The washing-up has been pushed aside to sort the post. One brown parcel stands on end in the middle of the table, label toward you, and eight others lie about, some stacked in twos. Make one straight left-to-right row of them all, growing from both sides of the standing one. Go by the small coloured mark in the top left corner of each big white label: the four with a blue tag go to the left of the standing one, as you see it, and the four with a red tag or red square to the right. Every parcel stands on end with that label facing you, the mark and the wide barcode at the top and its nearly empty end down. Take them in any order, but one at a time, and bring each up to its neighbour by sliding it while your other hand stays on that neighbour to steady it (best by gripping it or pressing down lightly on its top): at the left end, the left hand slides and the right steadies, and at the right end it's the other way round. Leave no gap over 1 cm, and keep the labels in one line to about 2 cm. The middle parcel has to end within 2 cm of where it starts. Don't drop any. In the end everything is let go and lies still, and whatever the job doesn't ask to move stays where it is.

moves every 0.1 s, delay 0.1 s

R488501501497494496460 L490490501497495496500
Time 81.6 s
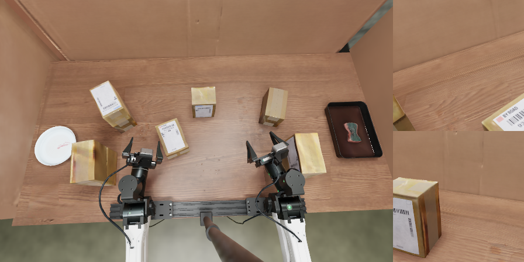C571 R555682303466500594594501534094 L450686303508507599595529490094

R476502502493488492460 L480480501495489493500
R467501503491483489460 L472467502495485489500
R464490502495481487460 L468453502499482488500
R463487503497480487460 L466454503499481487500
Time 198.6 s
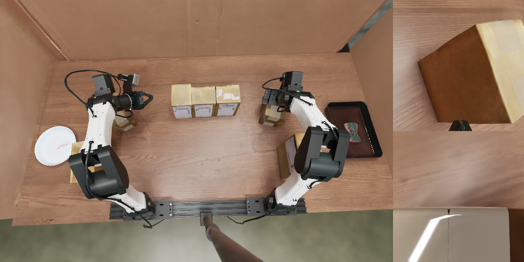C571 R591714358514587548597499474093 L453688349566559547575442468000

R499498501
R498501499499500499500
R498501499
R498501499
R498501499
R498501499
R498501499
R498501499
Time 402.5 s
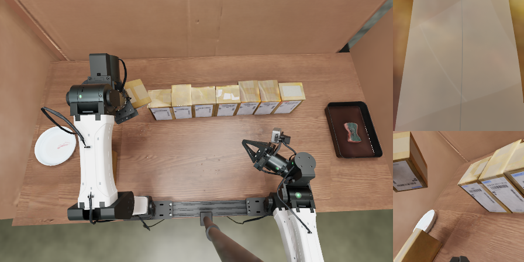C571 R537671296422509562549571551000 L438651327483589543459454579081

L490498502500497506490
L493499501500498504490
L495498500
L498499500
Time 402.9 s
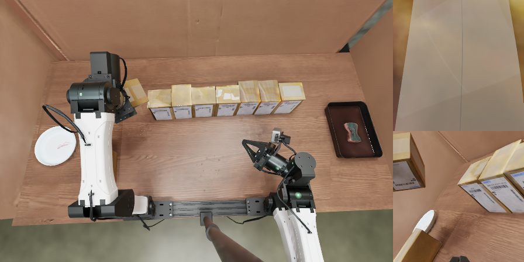C571 R537671296422509562549571551000 L436651327478588542459453578081

hold
hold
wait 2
L507510494497505505490
L513519488495511510490
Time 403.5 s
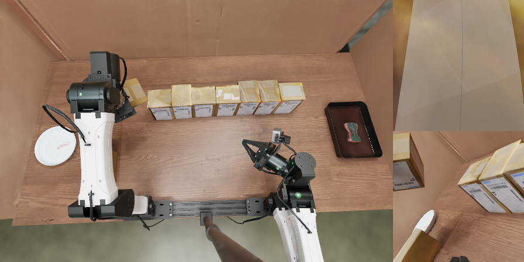C571 R537671296422509562549571551000 L436651327477588542460452578081

L518527481492515515490
L516526476492517517490
L512522475493518518490
L510522475493519519490
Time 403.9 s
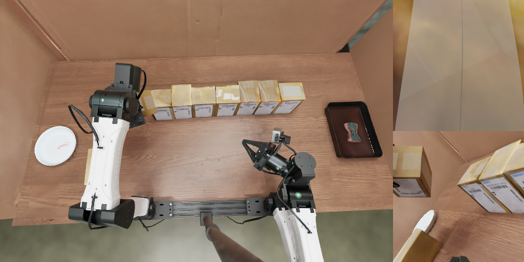C571 R537671296422509562549571551000 L443661322472588539481455587081

L509524476493519519490
L509525476493519519490
L508526476493519519490
L508526477493520519490
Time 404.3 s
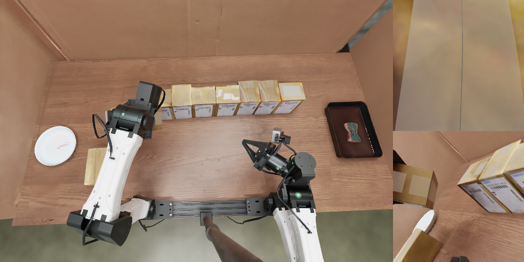C571 R537671296422509562549571551000 L449670315466585539506461592081

L508527477493520518490
L508527478493521518490
L508528478494521518490
L508528479494521517490
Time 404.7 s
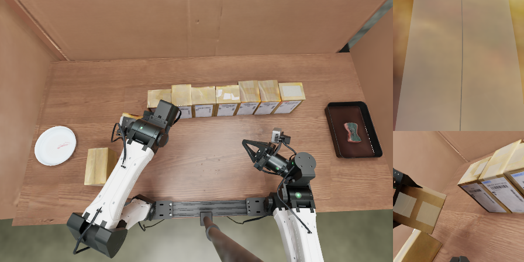C571 R537671296422509562549571551000 L454679309461582541532470590081

L507528480495521517490
L507528481495522517490
L507528481495522517490
L506528482496522517490
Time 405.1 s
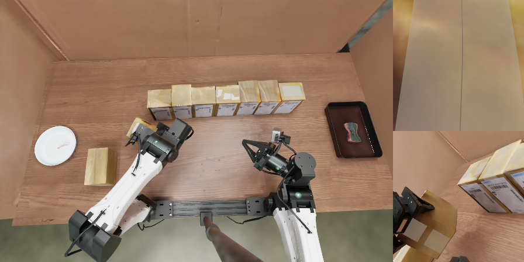C571 R537671296422509562549571551000 L459689303460579546556481581081

L505529482497522517490
L504529482497522517490
L502530483497521517490
L500529485498518515490
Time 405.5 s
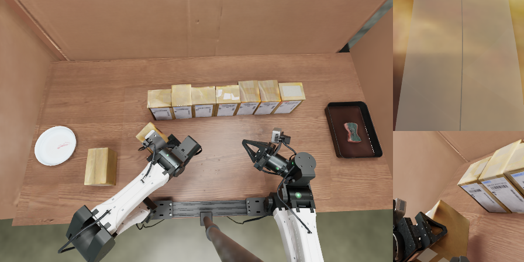C571 R537671296422509562549571551000 L464699298462576553575492566081

L496522488499513513490
L494518492500509510490
L493516495500506507490
L492517494500505507490
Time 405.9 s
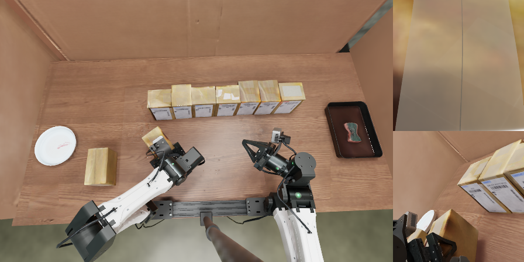C571 R537671296422509562549571551000 L465706296463573557582497557081

L492516494499504506490
L492514495499503506490
L492514496499502506490
L492513496499501506490
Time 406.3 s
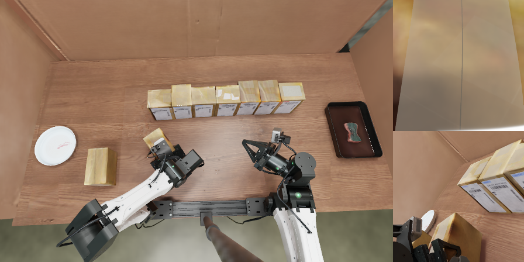C571 R537671296422509562549571551000 L465709296463573558583497556081

L492513495499501506490
L492512495499501505490
L492511495499501504490
L492509495499501504490
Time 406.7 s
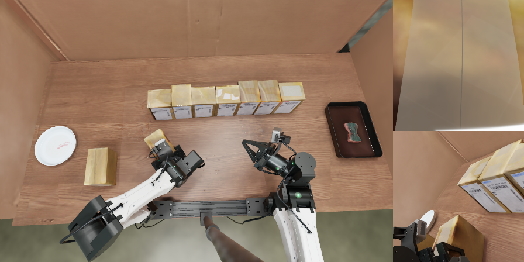C571 R537671296422509562549571551000 L465712296463572558583498556081

L492507495499501505490
L492506495499501505490
L492506496499501504490
L492506496499501504490
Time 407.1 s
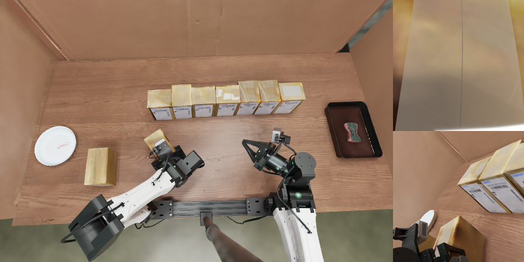C571 R537671296422509562549571551000 L464713296462572558583499556081

L494504497499501504490
L497501499
hold
hold
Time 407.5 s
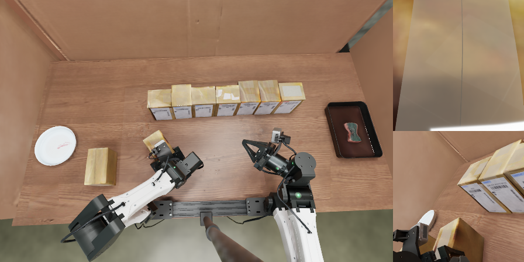C571 R537671296422509562549571551000 L463713295461571558583501555081

hold
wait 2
L499503499
L499506499
L500505499
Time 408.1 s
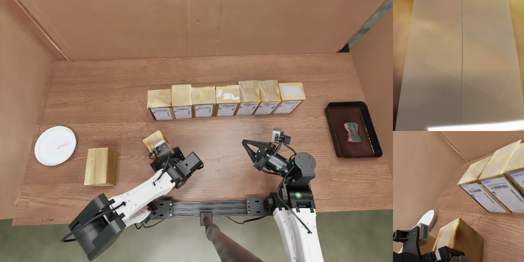C571 R537671296422509562549571551000 L463714295460571558584502555081

L501503500
L501503499500500499514
L501503499500500499514
L501503499499500499510
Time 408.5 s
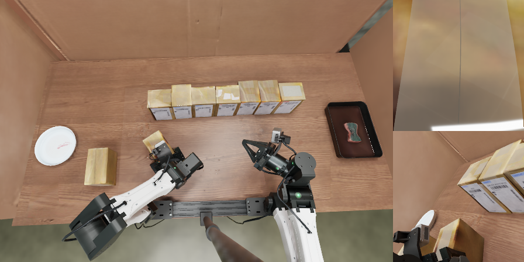C571 R537671296422509562549571551000 L462714295460570558584503555093

L502502500
L502502500
L502501500
L501490511496500493500
